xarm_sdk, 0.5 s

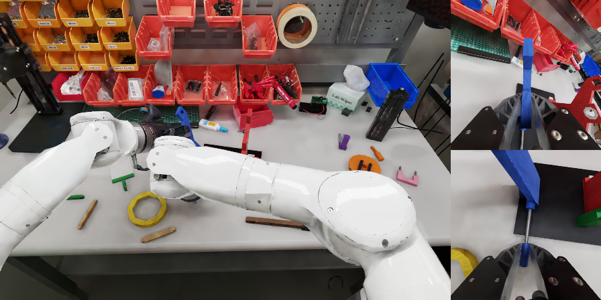R 492 165 21, 41 0 -91, 5 -100 2, 14. L 621 208 119, 69 -42 -59, -6 -85 53, 12. Camera 85 38 672, 67 7 -74, 10 -99 0
right.set_servo_cartesian([491.8, 164.9, 20.6, 178.7, -24.3, 3.5])
right.set_gripper_position(148)
left.set_servo_cartesian([621.2, 208.0, 119.1, 138.3, -37.3, 24.7])
left.set_gripper_position(124)

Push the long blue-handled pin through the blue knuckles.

right.set_servo_cartesian([493.0, 164.5, 25.0, 179.2, -22.4, 3.4])
right.set_gripper_position(0)
left.set_servo_cartesian([626.4, 206.6, 116.2, 138.6, -35.5, 22.6])
left.set_gripper_position(0)
